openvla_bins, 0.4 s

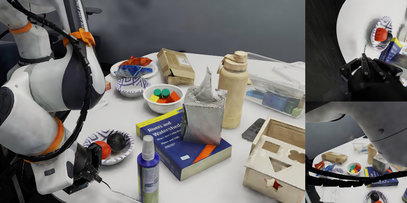R -142 192 707, 29 54 79, 52 -78 34, 2. Camera 577, 0 -86 -52

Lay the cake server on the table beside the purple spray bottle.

130 131 131 128 128 128 0
